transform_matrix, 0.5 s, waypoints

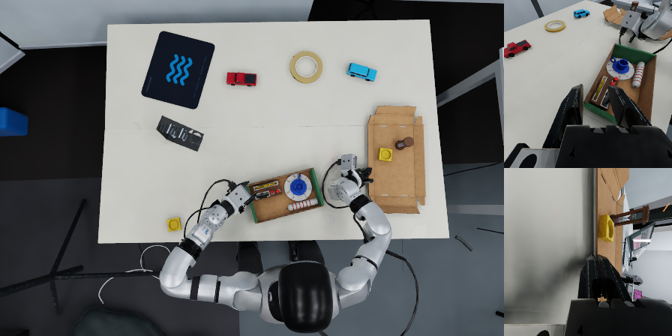R 333 -299 19, 40 -76 -51, -3 -57 82, 3. L 280 113 119, 53 -66 -53, -78 -63 0, 36. Camera 224 109 1222, 11 0 -99, -4 -100 0
right matrix: 0.915 -0.034 0.402 0.333 0.313 -0.569 -0.760 -0.299 0.255 0.822 -0.510 0.019; gripper: 0.003
left matrix: 0.332 -0.779 0.531 0.280 -0.407 -0.627 -0.665 0.113 0.851 0.004 -0.525 0.119; gripper: 0.036

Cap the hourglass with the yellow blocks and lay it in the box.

right matrix: 0.757 0.163 0.632 0.289 0.598 -0.561 -0.572 -0.282 0.261 0.812 -0.522 0.018; gripper: 0.000
left matrix: 0.325 -0.789 0.522 0.280 -0.412 -0.615 -0.673 0.113 0.851 0.004 -0.524 0.119; gripper: 0.035
